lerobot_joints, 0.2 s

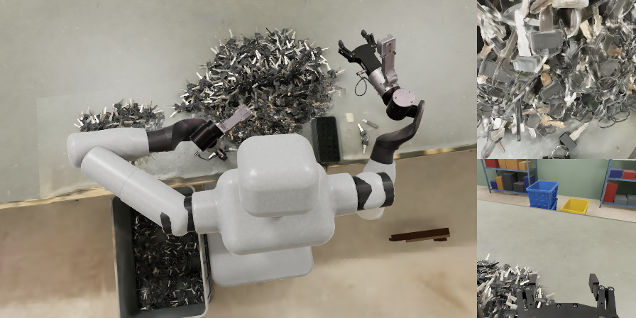R joints -7 17 30 -126 11 47 39, 466 -321 248, 93 28 -24, 29 -96 2, 71. L joints -82 51 114 -130 -121 51 50, 227 130 13, 3 -9 -100, -81 -59 2, 22. Camera -52 95 1350, 18 -3 -98, -12 -99 0
{"right_j1.pos": -6.9, "right_j2.pos": 17.2, "right_j3.pos": 30.5, "right_j4.pos": -126.1, "right_j5.pos": 11.1, "right_j6.pos": 46.8, "right_j7.pos": 39.4, "right_grip.pos": 100, "left_j1.pos": -82.4, "left_j2.pos": 50.7, "left_j3.pos": 114.2, "left_j4.pos": -130.2, "left_j5.pos": -120.5, "left_j6.pos": 51.2, "left_j7.pos": 49.6, "left_grip.pos": 31}

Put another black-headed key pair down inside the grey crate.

{"right_j1.pos": -6.9, "right_j2.pos": 17.2, "right_j3.pos": 30.5, "right_j4.pos": -126.1, "right_j5.pos": 11.1, "right_j6.pos": 46.8, "right_j7.pos": 39.4, "right_grip.pos": 100, "left_j1.pos": -83.8, "left_j2.pos": 55.3, "left_j3.pos": 112.2, "left_j4.pos": -130.7, "left_j5.pos": -120.0, "left_j6.pos": 53.5, "left_j7.pos": 43.1, "left_grip.pos": 16}
